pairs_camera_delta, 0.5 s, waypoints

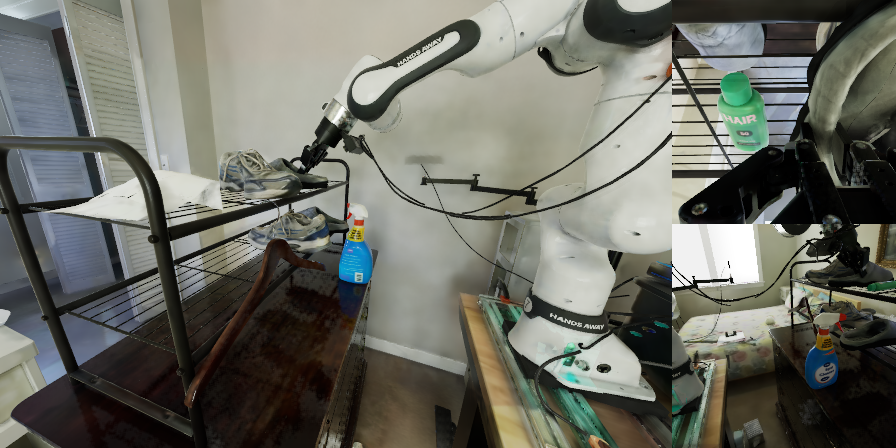R -103 -164 685, -60 69 40, -31 26 -91, 18. Camera 405, 4 -96 -28

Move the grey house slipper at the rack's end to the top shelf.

position x=-7 y=+7 z=-2 rotation rx=-0.2 ry=-0.5 rz=+0.6 grip=+26
